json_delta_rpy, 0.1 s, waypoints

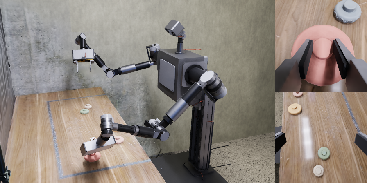R 646 -327 314, 12 70 -71, 99 -17 0, 82. L 737 352 63, 12 -69 -71, -98 -18 0, 24. Base. Head 0 46. Camera 938 1593 849, -32 -88 -34, -94 34 0

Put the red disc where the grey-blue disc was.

{"right": {"position": {"x": -1.1, "y": 0.3, "z": -0.4}, "rotation": {"roll": 0.2, "pitch": -0.2, "yaw": 0.1}}, "left": {"position": {"x": 0.7, "y": 1.9, "z": -2.0}, "rotation": {"roll": 0.5, "pitch": 0.1, "yaw": 0.3}, "grip": 0.00}, "head": {"pan": 0.0, "tilt": -0.1}}
